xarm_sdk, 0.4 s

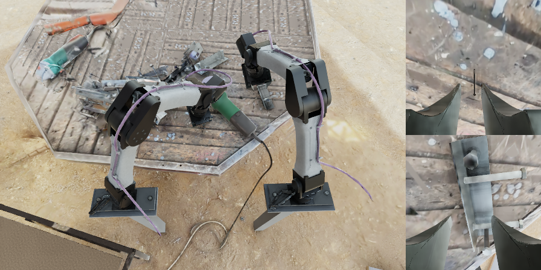R 442 -213 58, 36 -30 -88, 1 -95 32, 50. L 289 39 26, 31 11 -94, 29 -96 -2, 25. Camera -198 24 862, 46 0 -89, -3 -100 -2
right.set_servo_cartesian([442.1, -213.4, 57.7, 160.0, -19.8, 7.6])
right.set_gripper_position(484)
left.set_servo_cartesian([288.8, 39.2, 25.6, -178.8, -19.3, 16.2])
left.set_gripper_position(241)

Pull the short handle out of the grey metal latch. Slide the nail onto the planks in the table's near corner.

right.set_servo_cartesian([452.6, -226.8, 71.1, 174.5, -20.6, -17.9])
right.set_gripper_position(490)
left.set_servo_cartesian([290.3, 36.8, 25.6, -179.5, -19.5, 16.7])
left.set_gripper_position(239)
